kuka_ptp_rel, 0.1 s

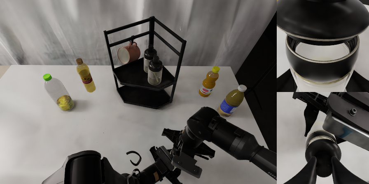R joints 44 80 -59 1 69 -116, 190 -127 154, 4 4 -100, 40 92 6, 22. L joints -77 121 -43 -26 -53 8, 190 -126 43, 54 -73 -41, -80 -59 0, 62. Camera 2 1 717, 62 5 -79, 5 -100 -3

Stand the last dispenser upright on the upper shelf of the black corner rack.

R: PTP_REL {A1 0.00, A2 0.90, A3 0.00, A4 0.04, A5 -0.11, A6 -0.09}
R: GRIP(18.2)
L: GRIP(21.6)
